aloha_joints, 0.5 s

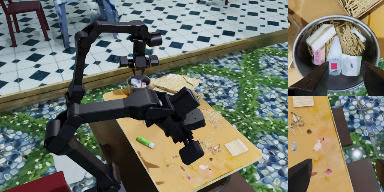R joints -14 62 64 -53 -1 -1, 280 -318 225, 60 -14 -79, -22 -98 0, 60. L joints -3 106 94 -80 -4 104, 338 248 140, -2 7 -100, -96 29 4, 31. Camera -88 -734 839, 33 71 -62, 91 -42 0
[-0.047, 1.844, 1.646, -1.397, -0.069, 1.822, 0.36, -0.247, 1.083, 1.112, -0.932, -0.013, -0.022, 0.70]

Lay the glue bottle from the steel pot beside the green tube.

[-0.031, 1.861, 1.660, -1.393, -0.079, 1.851, 0.36, -0.247, 1.083, 1.112, -0.932, -0.013, -0.022, 0.70]
